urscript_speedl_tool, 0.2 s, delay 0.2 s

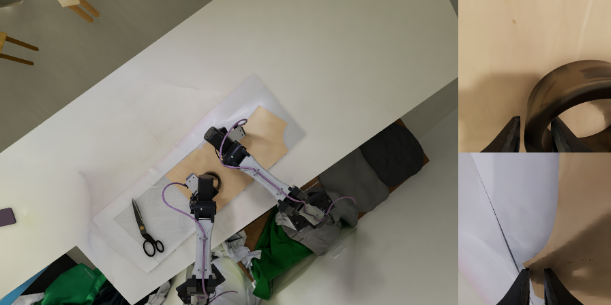R 61 1133 -112, -18 97 18, 45 24 -86, 10. L -1 1128 -341, 0 100 0, 72 1 69, 23. Camera 1159, 9 98 -16, 100 -9 0

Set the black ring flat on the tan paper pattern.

speedl(in_tool([-0.003, -0.006, -0.005, 0.02, -0.01, 0.00]), a=5) # right
rq_move(192) # right
speedl(in_tool([0.007, 0.005, 0.000, 0.00, 0.00, 0.00]), a=5) # left
rq_move(112) # left
